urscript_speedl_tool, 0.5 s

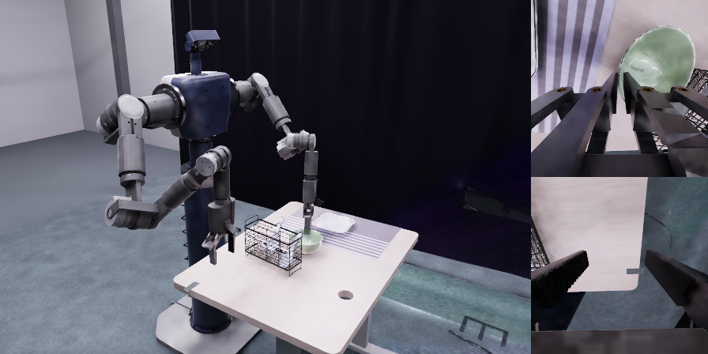R -133 667 1098, -3 100 4, -59 2 -81, 75. L 160 719 1385, -4 98 -20, -23 -21 -95, 8. Camera 781, 0 34 94, 100 0 0

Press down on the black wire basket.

speedl(in_tool([0.002, -0.006, 0.000, 0.00, 0.00, 0.00]), a=5) # right
rq_move(0) # right
speedl(in_tool([0.002, 0.002, -0.002, -0.01, 0.00, 0.00]), a=5) # left
rq_move(152) # left
